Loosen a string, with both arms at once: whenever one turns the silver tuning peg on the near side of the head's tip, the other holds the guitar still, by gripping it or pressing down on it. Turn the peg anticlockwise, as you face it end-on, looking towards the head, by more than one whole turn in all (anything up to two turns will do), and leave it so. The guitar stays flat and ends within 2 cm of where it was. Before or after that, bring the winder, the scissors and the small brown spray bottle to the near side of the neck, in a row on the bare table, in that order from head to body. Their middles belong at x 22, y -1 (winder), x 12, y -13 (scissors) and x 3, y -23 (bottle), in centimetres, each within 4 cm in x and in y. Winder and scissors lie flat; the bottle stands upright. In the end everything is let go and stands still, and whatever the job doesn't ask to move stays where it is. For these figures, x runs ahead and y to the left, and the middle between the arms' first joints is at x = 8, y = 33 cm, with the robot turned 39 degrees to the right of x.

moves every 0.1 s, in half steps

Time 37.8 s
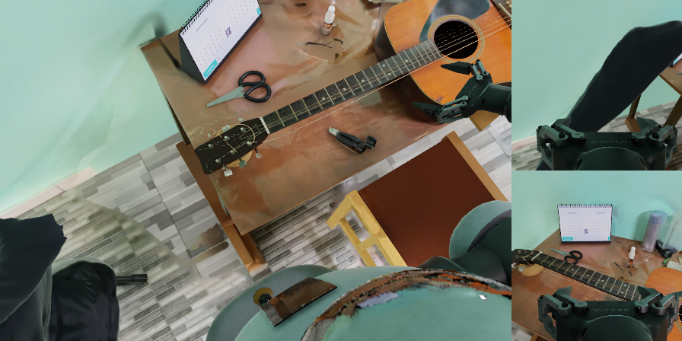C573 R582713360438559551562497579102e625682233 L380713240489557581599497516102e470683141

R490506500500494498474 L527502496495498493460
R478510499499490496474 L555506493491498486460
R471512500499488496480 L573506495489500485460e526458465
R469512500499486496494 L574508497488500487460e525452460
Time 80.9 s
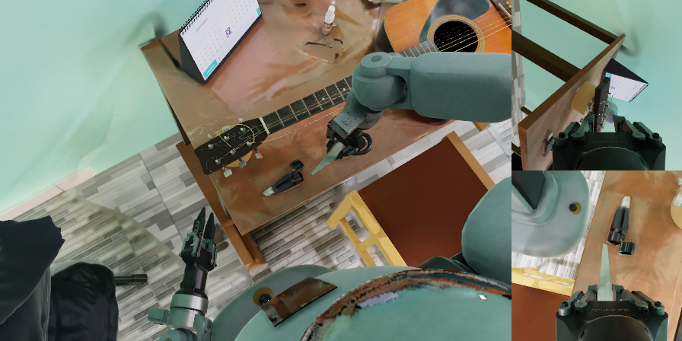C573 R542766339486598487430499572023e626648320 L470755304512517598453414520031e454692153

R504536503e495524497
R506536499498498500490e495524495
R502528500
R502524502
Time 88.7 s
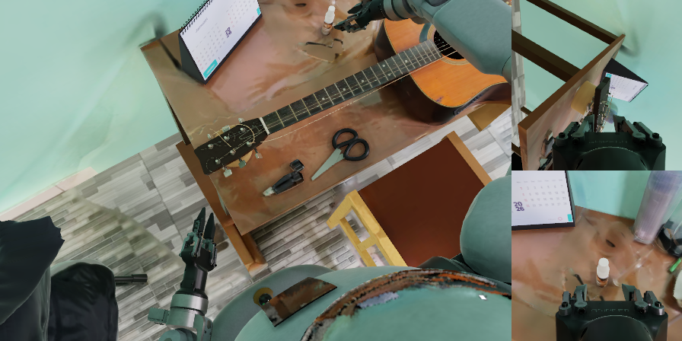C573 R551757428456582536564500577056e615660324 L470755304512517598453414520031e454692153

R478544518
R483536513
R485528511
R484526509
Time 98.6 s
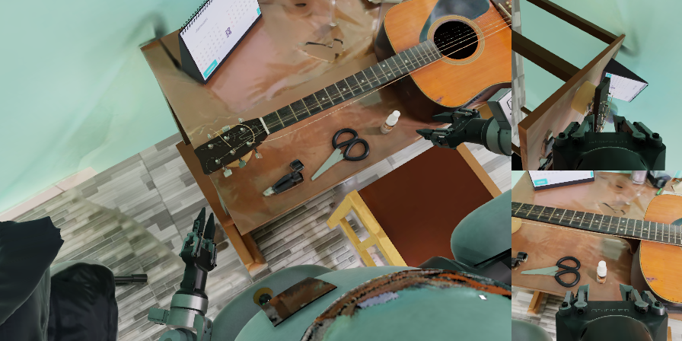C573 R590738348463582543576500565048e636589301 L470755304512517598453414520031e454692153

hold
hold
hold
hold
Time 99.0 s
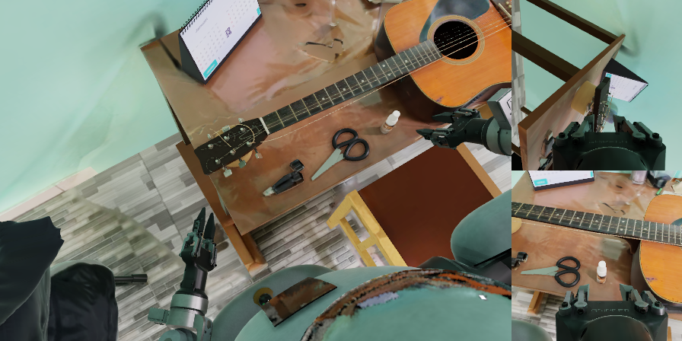C573 R590738348463582543576500565048e636589301 L470755304512517598453414520031e454692153

hold
hold
hold
hold
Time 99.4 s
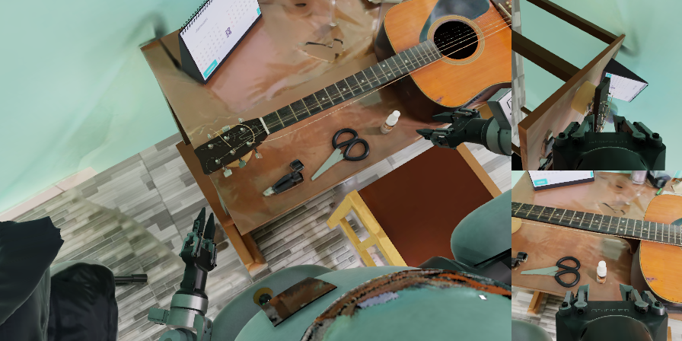C573 R590738348463582543576500565048e636589301 L470755304512517598453414520031e454692153

done
